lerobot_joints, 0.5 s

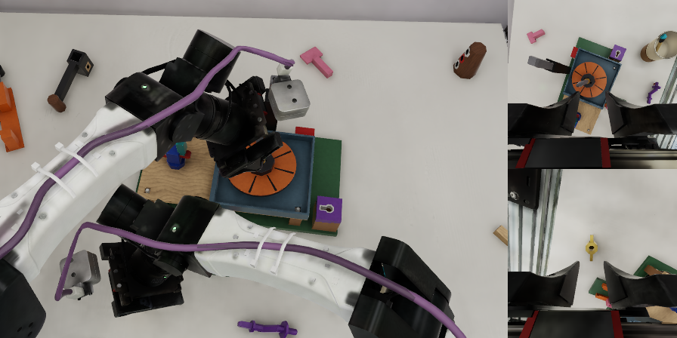R joints 64 124 102 -45 -19 -40, 181 147 61, -16 48 -87, 95 31 0, 52. L joints -35 108 99 -43 25 33, 362 -8 180, 22 -66 -72, -96 -26 -5, 55. Camera -12 22 863, 44 -4 -90, -1 -100 4
{"right_j1.pos": 64.2, "right_j2.pos": 124.1, "right_j3.pos": 101.9, "right_j4.pos": -45.3, "right_j5.pos": -19.5, "right_j6.pos": -40.2, "right_grip.pos": 58, "left_j1.pos": -34.7, "left_j2.pos": 107.8, "left_j3.pos": 99.0, "left_j4.pos": -43.2, "left_j5.pos": 24.6, "left_j6.pos": 32.9, "left_grip.pos": 60}

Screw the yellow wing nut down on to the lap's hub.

{"right_j1.pos": 65.5, "right_j2.pos": 127.7, "right_j3.pos": 102.6, "right_j4.pos": -42.4, "right_j5.pos": -18.6, "right_j6.pos": -39.1, "right_grip.pos": 56, "left_j1.pos": -34.7, "left_j2.pos": 107.8, "left_j3.pos": 99.0, "left_j4.pos": -43.2, "left_j5.pos": 24.6, "left_j6.pos": 32.9, "left_grip.pos": 60}
